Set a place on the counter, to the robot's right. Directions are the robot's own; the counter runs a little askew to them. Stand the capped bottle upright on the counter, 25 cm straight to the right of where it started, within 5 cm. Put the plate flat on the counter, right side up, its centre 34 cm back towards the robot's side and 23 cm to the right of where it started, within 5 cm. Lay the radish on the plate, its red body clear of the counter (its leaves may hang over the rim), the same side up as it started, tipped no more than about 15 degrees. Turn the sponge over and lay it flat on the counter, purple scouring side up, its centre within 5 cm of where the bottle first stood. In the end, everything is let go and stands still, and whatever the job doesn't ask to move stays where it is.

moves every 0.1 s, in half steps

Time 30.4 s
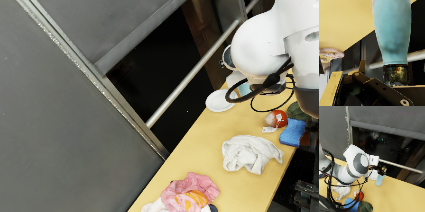C535 R535629446516557581402501519088e538537303

R506518520506500499500
R507518519506500499500
R508518516
R508516512
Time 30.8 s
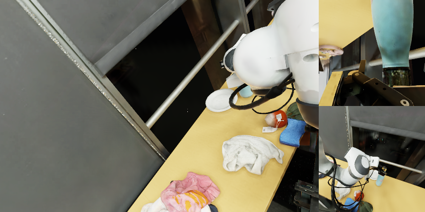C535 R535630449516554583402500518088e538542303

R507516505
R506512504
R507510501
R507510501
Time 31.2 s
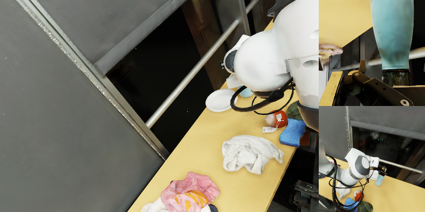C535 R535631450516553583402500518088e538544303

R509510500
R509510500
R507510501
R505508502
R503506501
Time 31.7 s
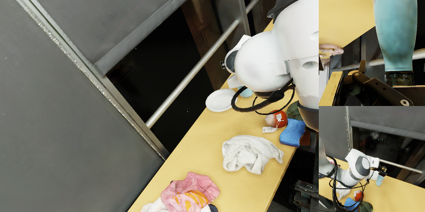C535 R536632450516553583402501519088e538544303

R500504500
R497504499
R495502498
R496500497
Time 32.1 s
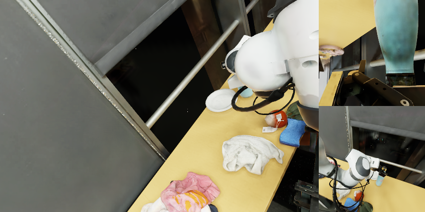C535 R536632450516553583402501519088e538544304

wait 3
R499498494
R496498488
R495498482
R495498482
R498496483
